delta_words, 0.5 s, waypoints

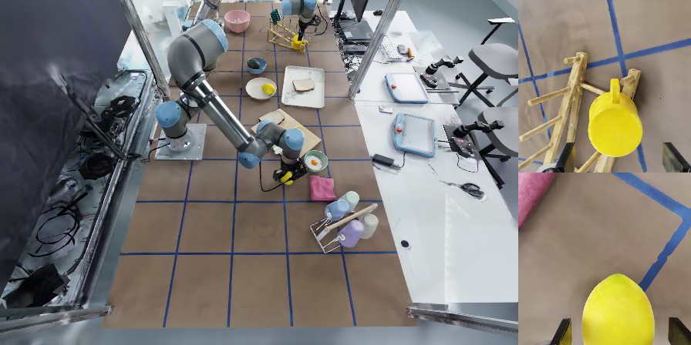R 137 973 521, 0 100 0, -84 0 -54, 85. L 285 862 1561, 0 86 51, -21 50 -84, 78. Camera 1010, 0 87 49, 100 -1 0

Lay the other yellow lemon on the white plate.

R down 10 away 1 tipaway 0 close 1 L tipaway 0 close 1
